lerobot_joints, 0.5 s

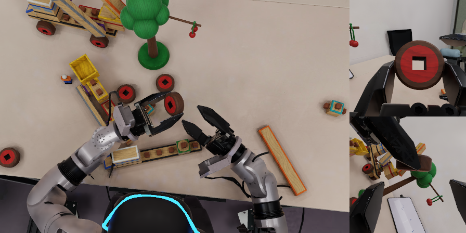R joints -13 -35 6 -13 -20 -37 14, 281 -54 182, 53 82 23, 18 -37 91, 74. L joints -32 46 -35 -14 -53 -12 -19, 301 -5 195, 47 -84 26, -87 -49 0, 51. Camera 75 -31 917, 27 2 -96, 9 -100 0
{"right_j1.pos": -12.5, "right_j2.pos": -35.0, "right_j3.pos": 6.1, "right_j4.pos": -12.5, "right_j5.pos": -19.6, "right_j6.pos": -37.1, "right_j7.pos": 14.1, "right_grip.pos": 85, "left_j1.pos": -32.3, "left_j2.pos": 45.8, "left_j3.pos": -35.3, "left_j4.pos": -14.1, "left_j5.pos": -53.1, "left_j6.pos": -12.2, "left_j7.pos": -18.8, "left_grip.pos": 59}

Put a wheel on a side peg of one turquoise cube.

{"right_j1.pos": -14.3, "right_j2.pos": -31.1, "right_j3.pos": 9.2, "right_j4.pos": -14.3, "right_j5.pos": -16.8, "right_j6.pos": -31.1, "right_j7.pos": 15.6, "right_grip.pos": 86, "left_j1.pos": -32.3, "left_j2.pos": 45.8, "left_j3.pos": -35.3, "left_j4.pos": -14.1, "left_j5.pos": -53.1, "left_j6.pos": -12.2, "left_j7.pos": -18.8, "left_grip.pos": 13}
